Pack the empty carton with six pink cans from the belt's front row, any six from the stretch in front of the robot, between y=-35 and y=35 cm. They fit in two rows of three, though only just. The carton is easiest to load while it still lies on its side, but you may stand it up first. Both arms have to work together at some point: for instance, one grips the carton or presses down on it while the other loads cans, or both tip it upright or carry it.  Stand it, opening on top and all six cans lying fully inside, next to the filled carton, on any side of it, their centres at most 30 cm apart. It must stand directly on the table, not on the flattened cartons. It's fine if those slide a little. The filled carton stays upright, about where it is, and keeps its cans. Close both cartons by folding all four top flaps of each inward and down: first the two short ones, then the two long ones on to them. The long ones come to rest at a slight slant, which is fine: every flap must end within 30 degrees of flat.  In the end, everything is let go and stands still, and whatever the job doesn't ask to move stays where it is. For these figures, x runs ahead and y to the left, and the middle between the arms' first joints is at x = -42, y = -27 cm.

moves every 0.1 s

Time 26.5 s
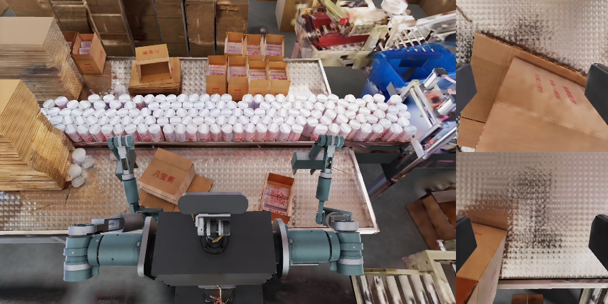C557 R603793403500600502600500501080e612777340 L393795399503600502497498600079e416777337

R497499502e501499502
R492497506500499500500e505495505 L500497502
R483492512501498501500e509490511 L500497502
R475489516502498501500e513485515 L500498501
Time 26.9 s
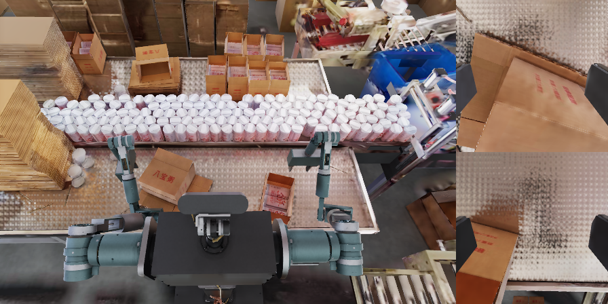C557 R596790407497600504600503503080e614774344 L393795399503600502497498600080e416777337

R469488515501498501500e517480519
R468488511499499501500e519476521
R469490507498500500500e521472522
R473493501495502499500e523468521
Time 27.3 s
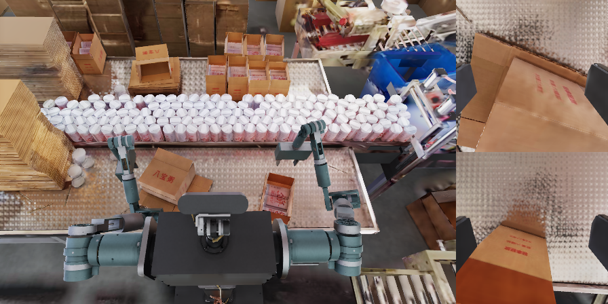C557 R580785411494600502600506504080e621764352 L393795399503600502497498600080e416777337

R480496495493505498500e524466520
R489499491492508497500e525465517
R497501488491510496500e524465514
R504502487491512495500e522467511
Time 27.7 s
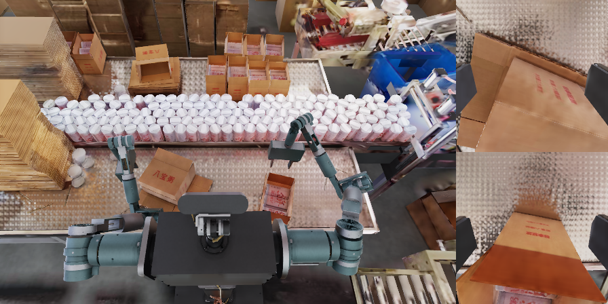C557 R573784406496599490600503491080e630750360 L393795399503600502497498600080e416777337

R509502487491512495500e520470508
R512502489492511495500e516475505
R511503492494509496500e512482503
R508502496497506497500e508489501
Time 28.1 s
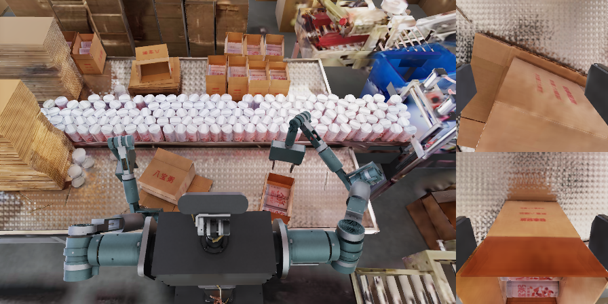C557 R576784402499598481597497478080e636740362 L393794399503600502497498600080e416777337

R506501498499503498500e504495500
R504501499
R504502499
R504502499
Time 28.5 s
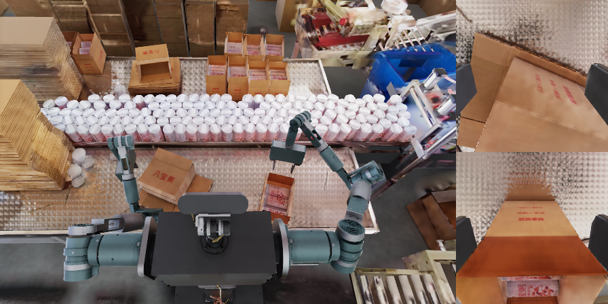C557 R576784402499598480597496476080e637739362 L393794399503600502497498600080e416777337

R504502500
R502501500
hold
hold
R500504496500500500460
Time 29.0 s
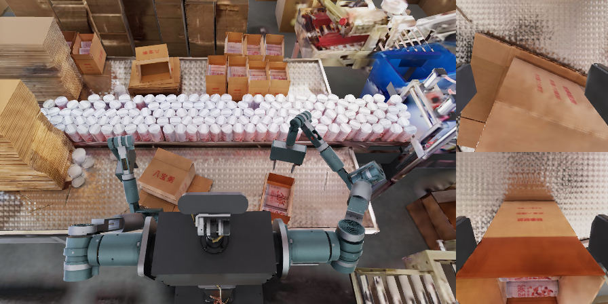C557 R577784402500598480597496476070e637739362 L393794399503600502497498600080e416777337

R499507491499500500460
R498507489499500499460
R497507489500500499460
R497505488500500500471
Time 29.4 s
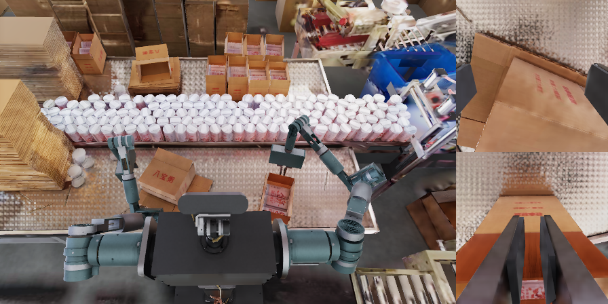C557 R576787398500598480597495475005e638741360 L393794399503600502497498600080e416777337

R497504487500500500491
R496504487
R496504487
R497504487
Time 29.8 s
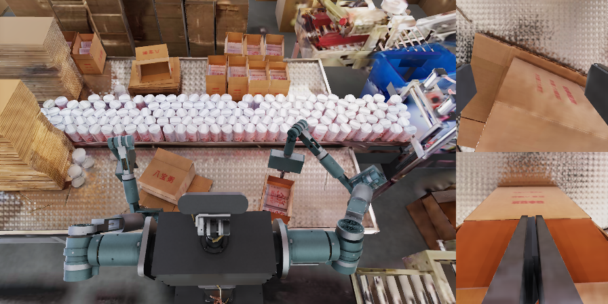C557 R575789392500598480597494475000e639743358 L393794399503600502497498600080e416777337

R497504487
R497504487
R498504489
R498504491
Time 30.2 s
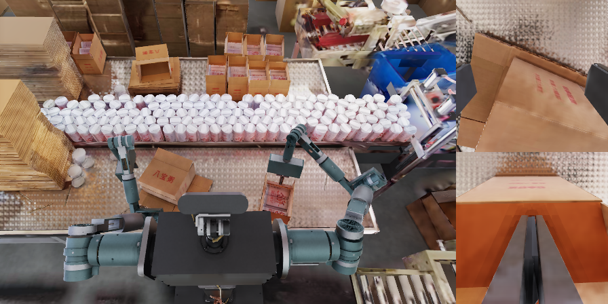C557 R573790387500598480597494475000e640745356 L393794399503600502497498600080e416777337

R497505489
R497507488
R497508489
R497508489
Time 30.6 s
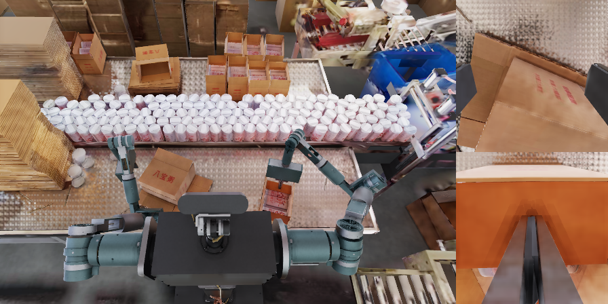C557 R572793382500598480597495475000e641747354 L393794399503600502497498600080e416777337

R497509489
R497509489
R498507491
R499504495
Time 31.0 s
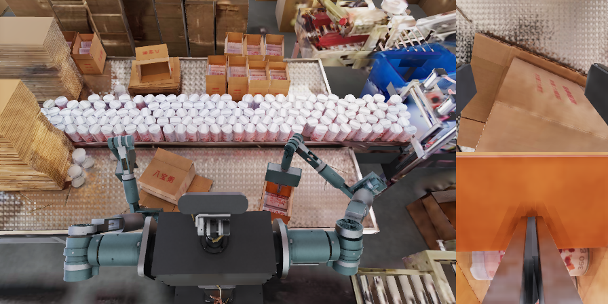C557 R571796380500598481597495475000e641749353 L393794399503600502497498600080e416777337

R500501498
R497491485493500500500
R493482472486500500500
R490476468484500500500
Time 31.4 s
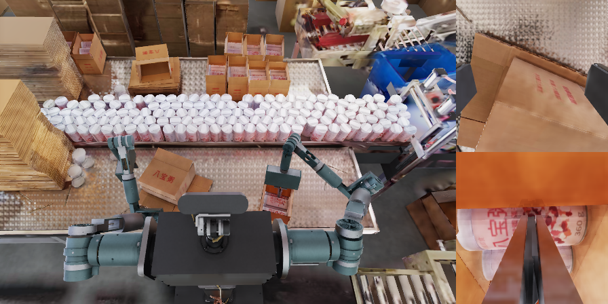C557 R570791370501594466597490476000e639750354 L393794399503600502497498600080e416777337

R488473466483500500500
R488472464482499500500
R488472464482500501500e486504506
R490477470485500501500e490503503
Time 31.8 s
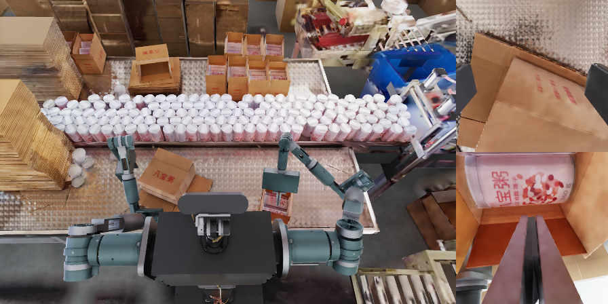C557 R565779355501582443597485480000e632752357 L393794399503600502497498600080e416777337

R493482475488500500500
R494489482493500500500
R495494487497499500500
R497497488
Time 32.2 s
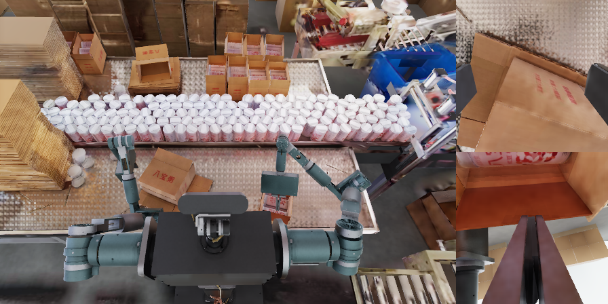C557 R563775347501576435597483481000e630753357 L393794399503600502497498600080e416777337

R497498486
R496499487
R496499487
R497503489
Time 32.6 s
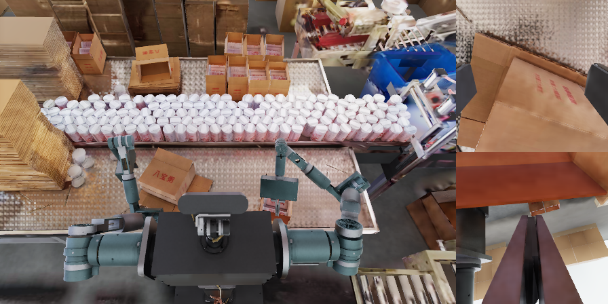C557 R562774342501576435597483482000e630755356 L393794399503600502497498600080e416777337

R498507490
R499510494
R500513498
R500513501501500500500
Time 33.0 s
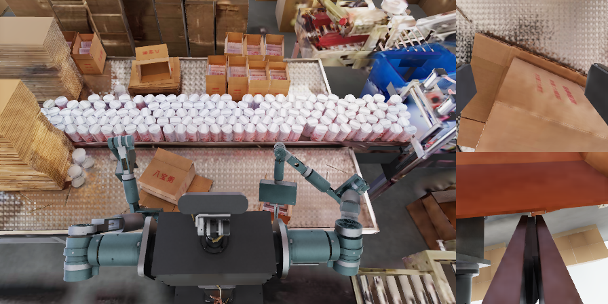C557 R561779340501577436597483482000e630756354 L393794399503600502497498600080e416777337

R501513502502500500500e508496498
R502513504505500500500e510494499
R503512506507500500500
R502512506506500500500
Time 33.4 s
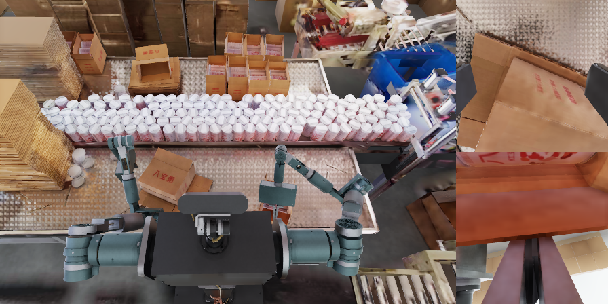C557 R561784342501581441597485480000e633755353 L393794399503600502497498600080e416777337

R503512506506500500500
R503511507506500500500
R503511508506500500500
R503511509505500500500
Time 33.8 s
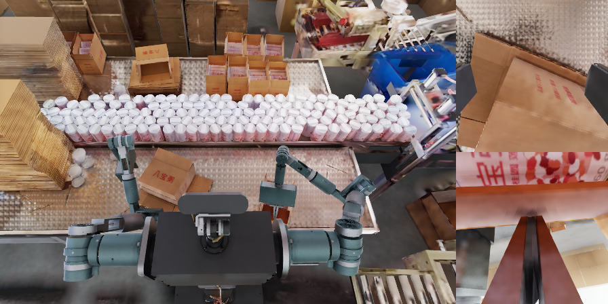C557 R562789345500586449597487479000e636754352 L393794399503600502497498600080e416777337

R503510509505500500500
R503510508505500500500e508492501
R503510508505500500500e508491501
R503505505503500499500
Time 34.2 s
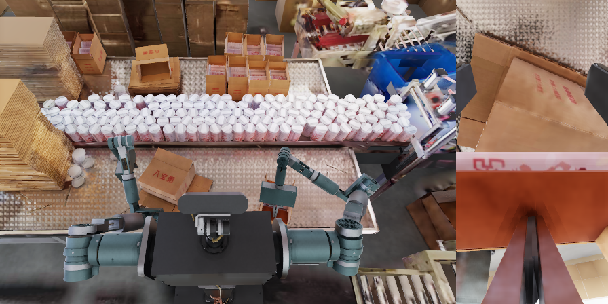C557 R563793347500589454597489479000e638752352 L393794399503600502497498600080e416777337

R501502501
R490488511502501499500
R481474521504501499500
R475467526505500501500
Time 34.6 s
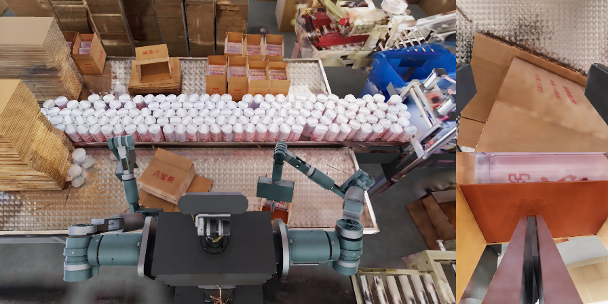C557 R558787353501591458597488477000e633750357 L393794399503600502497498600080e416777337

R473465527504499501500
R478474520503499500500
R484484512
R486492508
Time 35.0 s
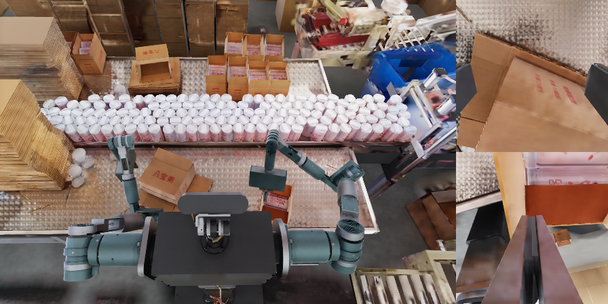C557 R550777361501592461597489478000e622746365 L393794399503600502497498600080e416777337

R487496506
R487498504e491495506
R487499504e491495506
R489503503
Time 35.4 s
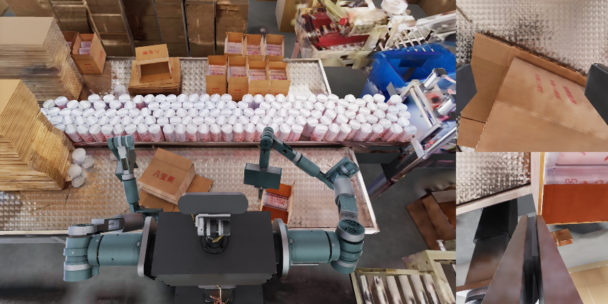C557 R545777363501592461597489478000e618744368 L393794399503600502497498600080e416777337

R489506502
R493509501
R497512500
R501513498
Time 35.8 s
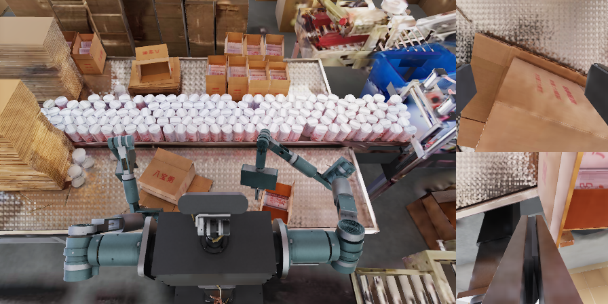C557 R542780363501592462597490477000e616746367 L393794399503600502497498600080e416777337

R504513498
R507510497
R510507496
R512505496
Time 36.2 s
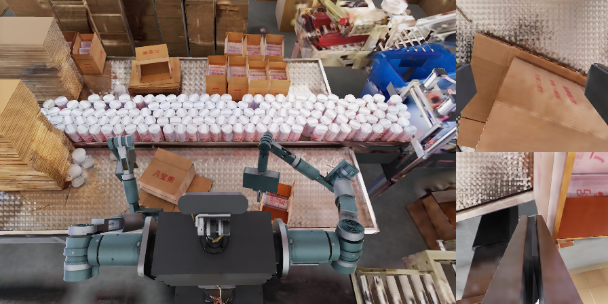C557 R545784362501592462597489477000e620747365 L393794399503600502497498600080e416777337

R513504496
R513504497
R513504497
R514504496
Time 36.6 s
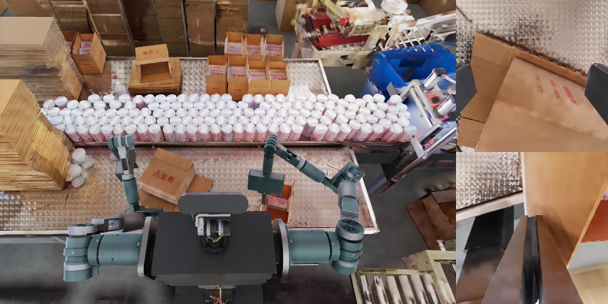C557 R551786360501592462597489477000e625748363 L393794399503600502497498600080e416777337

R512504496
R511505497
R512507497
R512507496
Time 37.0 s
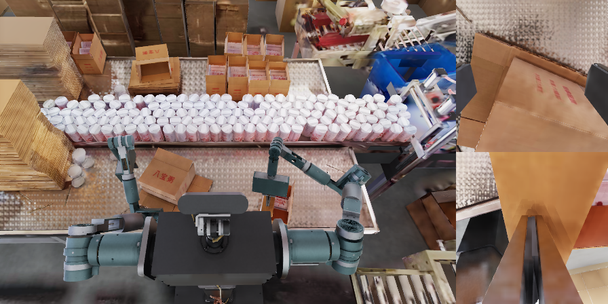C557 R556789359501592461597489477000e631748360 L393794399503600502497498600080e416777337

R512507496
R512508496
R511507496
R506504498
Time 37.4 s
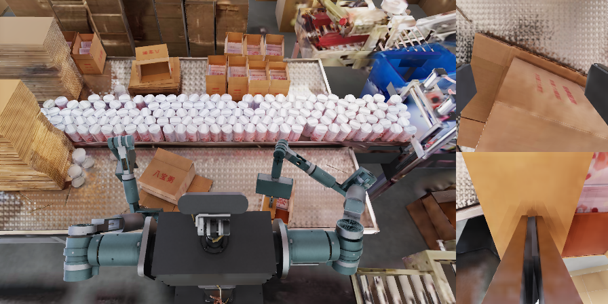C557 R559791358500593462597491478000e635748357 L393794399503600502497498600080e416777337

R502502499e504496500
R513491501498501500500e512490499
R525481503496501500500
R532476506494500500500
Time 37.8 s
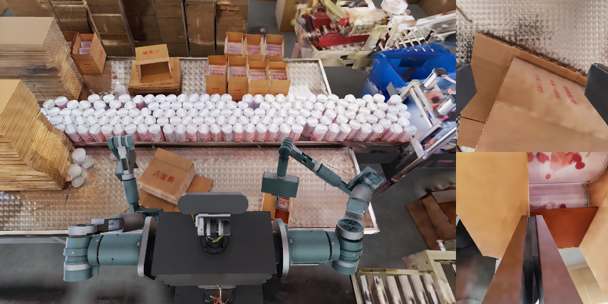C557 R567786358501590457597489478000e640745356 L393794399503600502497498600080e416777337

R535474507493500499500
R532475507494501500500
R529478507495501500500
R516489504
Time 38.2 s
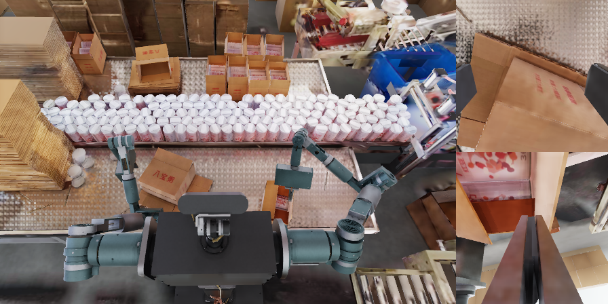C557 R579777361501586450597486479000e647739355 L393794399503600502497498600080e416777337

R504497502
hold
hold
R505500499 L503498502500507500500
R509499497 L505496504499513500500
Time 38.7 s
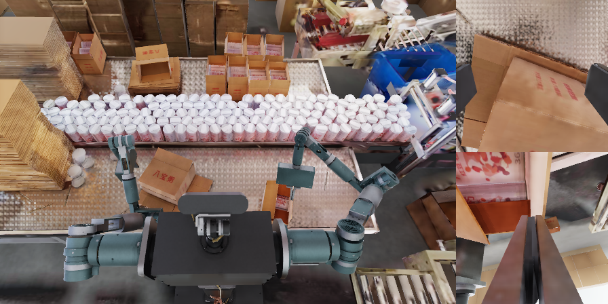C557 R581776361501586450597486478000e649738354 L394794399503600502504498600080e414777338

R511499496 L506495506499516500500
R512499497 L507494506499518500500e475500507
R512500497 L507494506499518500500e473499508
R512501497 L505495506498518500500
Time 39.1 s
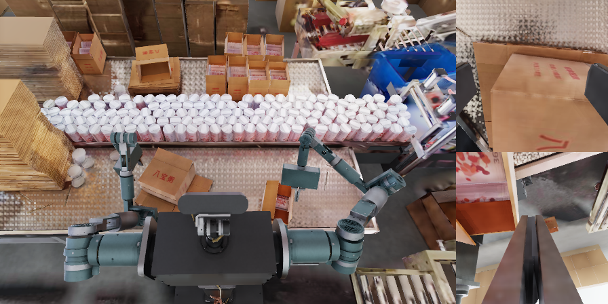C557 R586776359501586449597486478000e653737351 L397792402504600499531500595080e407776341

R509503497501500501500 L508494507498519500500
R507505497 L508494507499518500500
R504508498 L509495508499517500500e485495509
R501510499 L509496508499516500500e484494509
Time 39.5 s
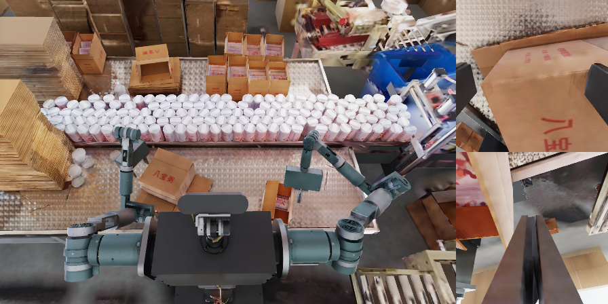C557 R588778359500587450597488478000e656736348 L401789405504600496556501583080e403774345

R500510499 L508496508499516500500
R499510499e501498500 L510496508499516500500
R498509500e500498501 L510496508499515500500
R497508501 L510496508499515500500
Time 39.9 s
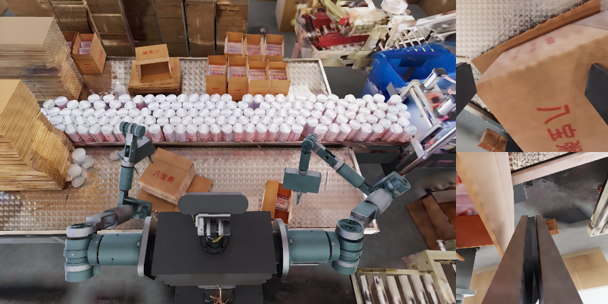C557 R587783358500587450597487478000e656737348 L406788408503600493574503567080e399771349

R494506501 L510497508499513500500
R493504501 L510498509500512500500e490492509
R493503501501499500500 L510498509500512499500e489492509
R492503501 L509498508499512500500
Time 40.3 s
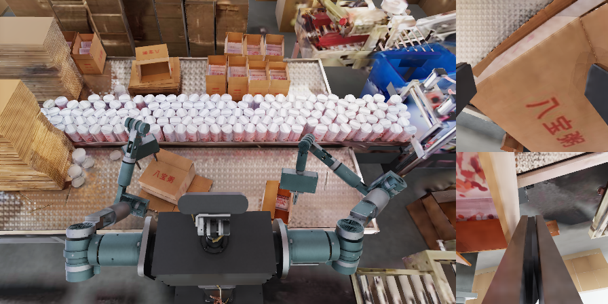C557 R585784359500587451597488479000e654738349 L410787412502600491586502552080e397768352

R492503502 L510497508499512500500
R492503502501500500500 L510498509499512500500
R492503502 L510498509499512500500
R492503502 L510497508499512500500
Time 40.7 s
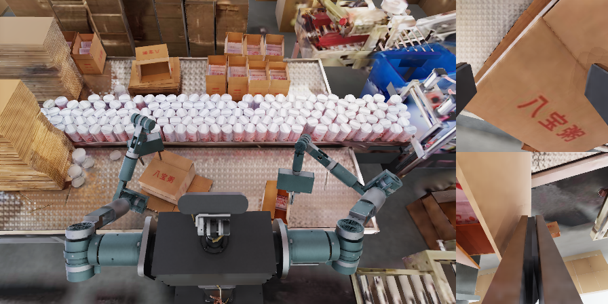C557 R581786360501588452597488479000e651739351 L415786415501599489594503535080e396764356

R492503501501500500500e497497505 L510497508500511500500
R493503501e498497504 L511498508500511500500
R495503502 L511499508499511500500
R494504502501500500500 L510499509499510500500e496489509
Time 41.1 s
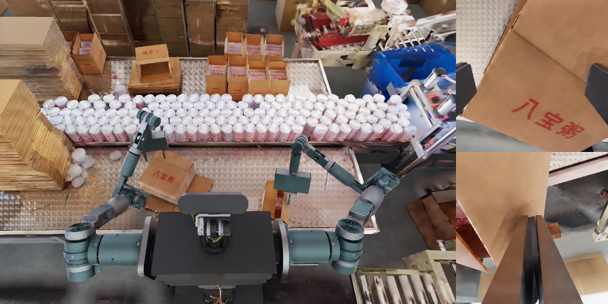C557 R578787360501588453597488479000e650739352 L419786419500599488598502519080e397760360

R494504501 L510499509499510500500e496489509
R494503501 L509499508500510500500
R494503501501500500500 L511499508500509500500
R494504501 L511499508499509500500
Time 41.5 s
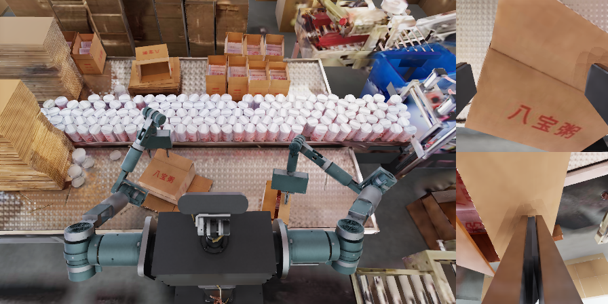C557 R576789361500589454597489479000e648740353 L423785423498599488600502504080e396756363

R495504501 L511498509499509500500
R495504501501500500500 L510498509499509500500
R495504501 L510499508500510500500
R495504501 L510499508500510500500
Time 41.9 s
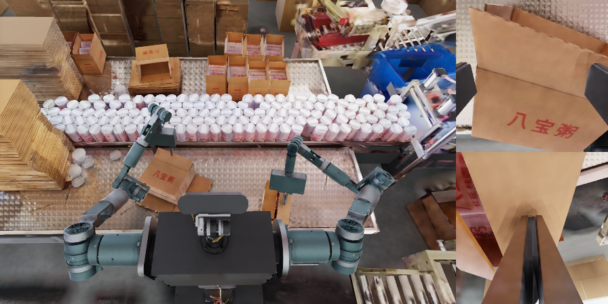C557 R574790361501589455597488478000e647741354 L428785426497599487599502489080e398751366

R493504501 L511499508499509500500e500486509
R494504501501500500500 L511498509499509500500e500484509
R496502500e500497502 L505499505500505500500
hold
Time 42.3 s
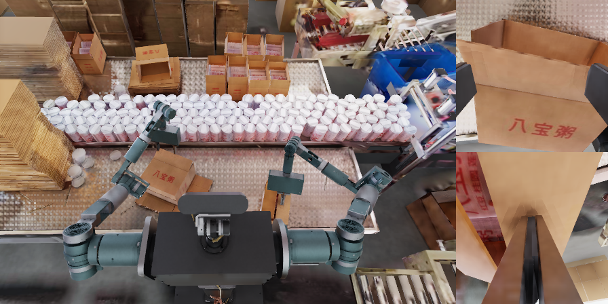C557 R573791362501590456597488478000e645741355 L431784429496599487598501480080e399746369

R499494501501500500540 L503497502500502500500
R499488501501500501540 L505495504500504500500
R498486500500499501523 L506494505500504500500
R499487500 L506494504499504500500
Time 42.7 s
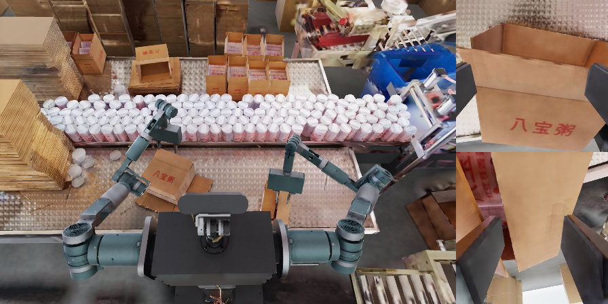C557 R572787362501590456597489478040e645740356 L433783431495599486597501475080e400744371

R498488501 L506494504499504500500
R499489501 L505495504500503500500
R499490501 L504496503500503500500e496491505
R496493501502499500500 L503497503500503500500e495490505
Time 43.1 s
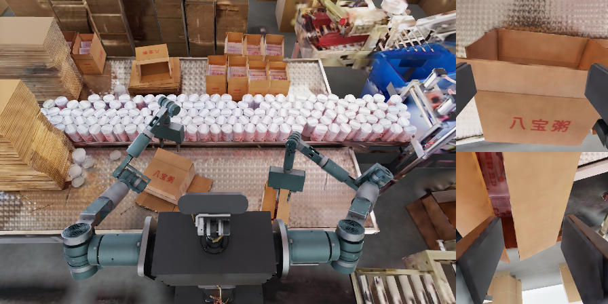C557 R571783362501590456597489479040e645738357 L436781432495599486595500470080e401740373

R494494501503499501500 L501496504500502500500
R494495501 L503496503500502500500
R495496501501499500500 L503497502500502500500
R496496501502499500500 L503498502500502500500
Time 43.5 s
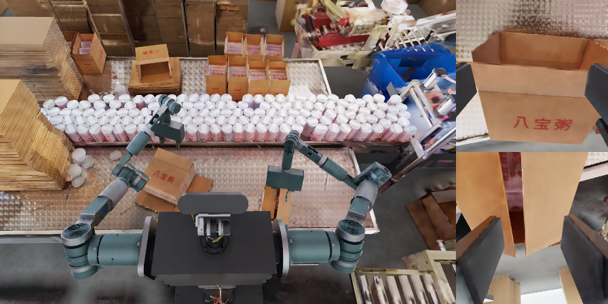C557 R569781362501591459597490480040e643737359 L436780433494599486594501467080e401737374

R496496501e500493504 L502498502
R496497501501499501500e500493504 L502498502500502500500
R497497501 L502498501
R497497501501499500500 L502498501
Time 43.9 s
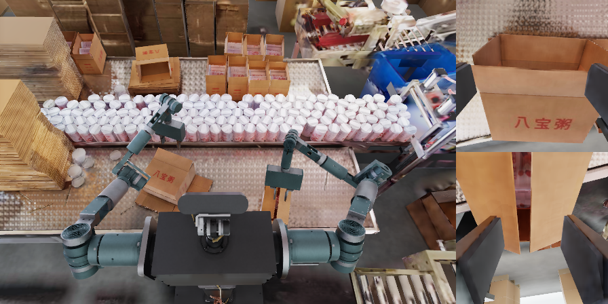C557 R567779363500592461598492481040e643736360 L437779434494599486594501465080e401736374

R497498501 L502498501500501500500e496493503
R497498500501499500500 L502499501e496493503
R498498500 L499499502500501501500
R498498501 L500499501
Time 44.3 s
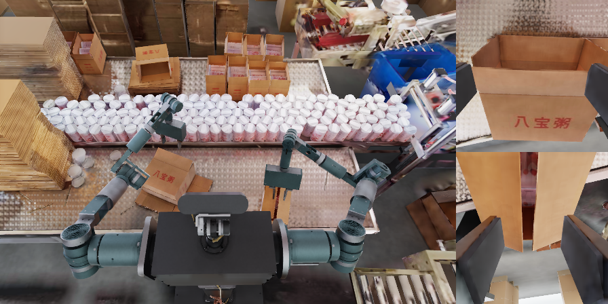C557 R566778363500592462598492482040e642735361 L438778434494599486593501463080e401734375

R498498501501500501500 L501498501
R498498500e502494501 L501499501500501500500
R499499500 L501499501
R499499501 L501499501
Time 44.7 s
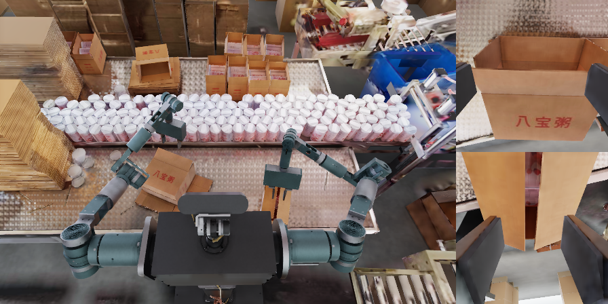C557 R566778363500593463598493482040e642734361 L438778435494599486593501463080e401733375

R498498500501499500500 L502499501500501499500
R498498500
R498498500 L501499501
R498498501 L501499501500501500500
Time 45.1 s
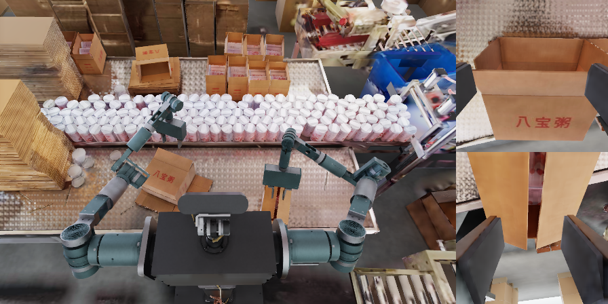C557 R565777363500593463598493483040e641733362 L438777435494599486592500462080e401733376

R498499501
L501499500
Re503495500
Re503495500
